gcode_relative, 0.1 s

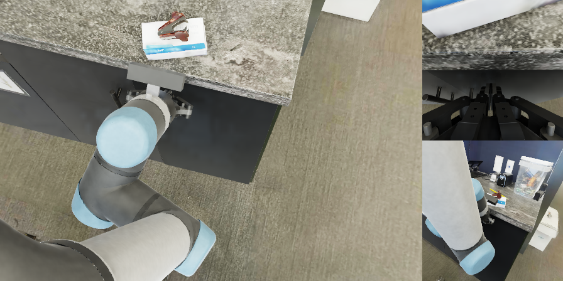R 703 -50 300, 60 5 -80, 1 -100 -5, 1. Camera 379 -224 1075, 31 8 -95, 25 -97 0

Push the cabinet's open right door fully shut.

G91 G1 X-7.0 Y3.1 Z26.3 A-0.5 B0.3 C-0.1 S41.3
